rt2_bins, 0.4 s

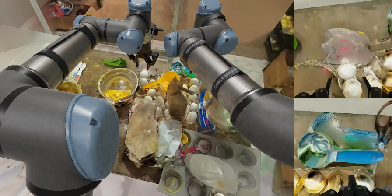R 773 -158 87, 0 0 -100, -8 -100 0, 0. L 764 66 107, 7 -1 -100, -26 -97 0, 50. Camera 158 2 741, 56 4 -83, 8 -100 0

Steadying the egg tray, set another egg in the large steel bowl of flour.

0 128 128 119 128 128 128 255 128 128 127 128 128 128 112
